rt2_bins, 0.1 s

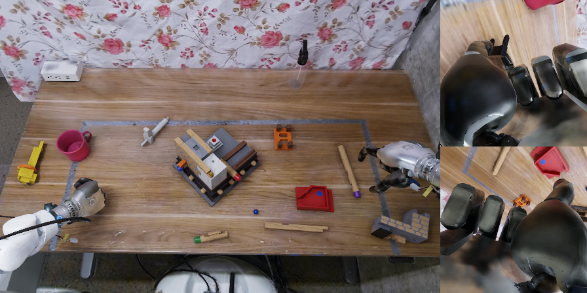R 468 -382 271, -3 26 -97, -99 -11 0, 70, tips -6 -132 242, -7 -217 242, 9 -150 145, 31 -152 139, 49 -153 126. L 489 422 26, 50 46 -73, 67 -74 -1, 19, tips -31 157 224, -30 184 221, -17 159 128, 3 163 122, 21 171 111. Camera 109 -12 1041, 49 1 -87, 2 -100 0

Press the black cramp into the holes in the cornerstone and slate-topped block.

0 128 128 128 128 128 128 64 128 128 128 128 128 128 128 128 128 128 128 128 128 128 128 128 127 128 128 128 128 255 128 128 128 128 128 128 128 128 128 128 128 128 128 128 128
